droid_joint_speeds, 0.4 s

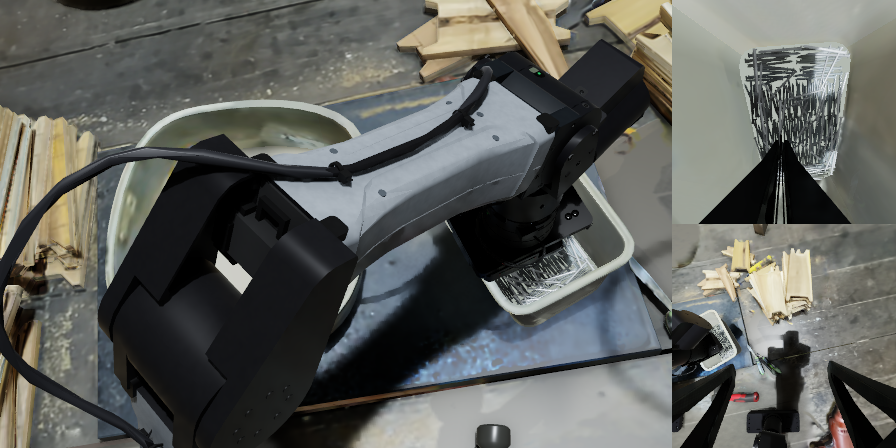R joints -13 75 95 -82 -7 -12, 272 -268 316, 48 2 -88, 2 -100 -1, 98. L joints -43 117 85 -57 -4 -70, 291 -21 40, 7 4 -100, 46 -89 -1, 6. Camera 0 0 719, 42 19 -89, 7 -98 -17

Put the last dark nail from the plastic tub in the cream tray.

[0.00, 0.00, 0.00, 0.00, 0.00, 0.00, 0.00, 0.00, -0.05, 0.08, -0.12, -0.02, 0.00, 1.00]
